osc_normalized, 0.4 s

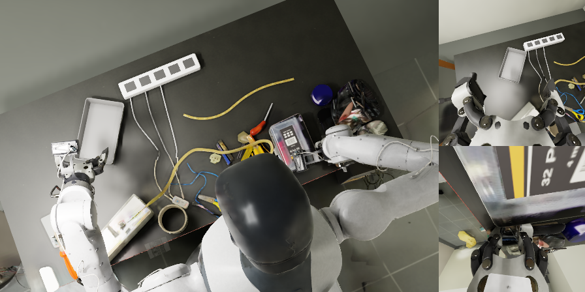R 214 -342 17, 9 -2 -100, 98 -15 9, 23. L 453 346 282, 76 -22 -61, -27 -96 1, 121. Camera 48 104 1800, 18 -7 -98, -39 -92 0

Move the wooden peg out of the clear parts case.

[0.004, -0.008, 0.285, -0.005, 0.005, 0.004, 1.00, 0.000, 0.000, 0.000, 0.000, 0.000, 0.000, -1.00]
